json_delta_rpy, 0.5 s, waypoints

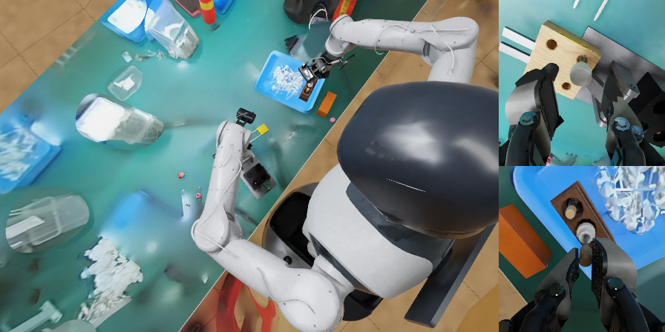R 378 -438 127, 9 26 -96, 94 -34 0, 10. L 433 -24 105, 7 -19 -98, -96 -27 -2, 35. Camera 215 203 1179, 12 -16 -98, -77 -63 1

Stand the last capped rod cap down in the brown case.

{"right": {"position": {"x": -0.1, "y": 0.8, "z": -9.0}, "rotation": {"roll": 0.1, "pitch": -0.5, "yaw": 0.1}, "grip": 0.00}, "left": {"position": {"x": -0.6, "y": -1.0, "z": -14.4}, "rotation": {"roll": 0.0, "pitch": 0.1, "yaw": -0.2}, "grip": 0.30}}
